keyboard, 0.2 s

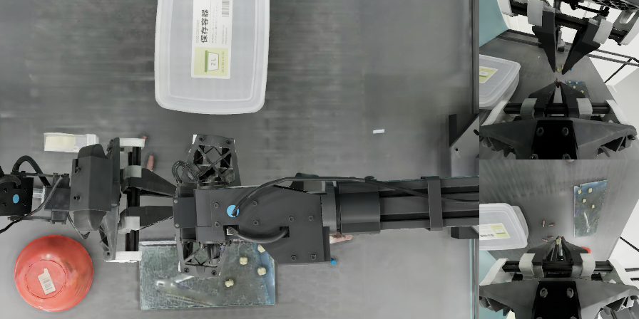R 11 701 -43, -2 100 -1, -11 -1 -99, 10. L -10 744 -48, 96 26 -6, 0 -21 -98, 7. Camera 859, 8 100 1, 100 -8 0

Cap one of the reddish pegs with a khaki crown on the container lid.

R> a1 f6 x10 L> d5 f5 i7 e1 l8 x7
